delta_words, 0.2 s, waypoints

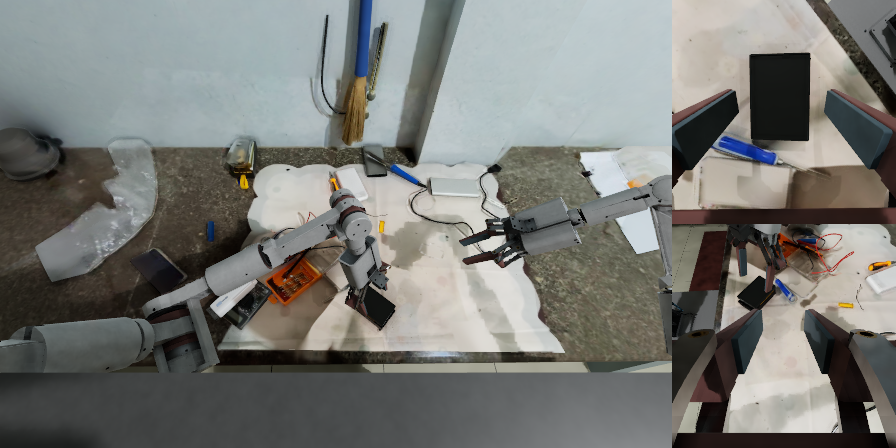R 286 603 332, -70 71 5, 7 0 100, 38. L 93 746 275, 25 94 -22, -64 -1 -77, 73. Base. Head 0 56. Camera 806, 0 83 55, 100 0 0

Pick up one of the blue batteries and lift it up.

R tipaway 0 open 1 L right 1 up 11 away 3 tipaway 0 close 2 B500500500 E500499
